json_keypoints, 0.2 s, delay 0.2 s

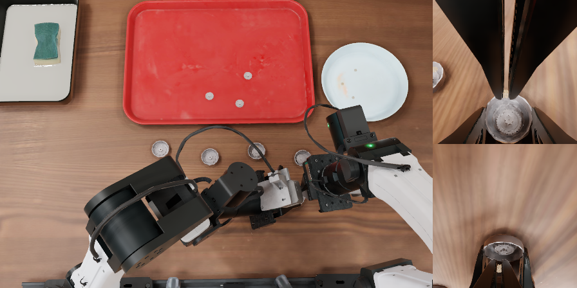R 191 -144 37, -2 36 -93, -99 -16 -4, 5. L 185 -122 13, 15 -87 -47, -98 -17 1, 35. Camera 17 29 913, 30 0 -95, -2 -100 0
{"right": {"points": [192.8, -187.6, 148.5, 202.9, -142.2, 37.2, 178.3, -146.1, 36.2]}, "left": {"points": [167.2, -17.3, 69.1, 158.2, -126.4, 12.8, 211.9, -116.9, 12.3]}}

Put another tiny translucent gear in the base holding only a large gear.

{"right": {"points": [195.9, -184.6, 143.4, 200.5, -135.9, 33.4, 180.7, -139.1, 33.0]}, "left": {"points": [167.4, -17.3, 69.0, 160.9, -126.0, 12.7, 209.8, -117.3, 12.3]}}
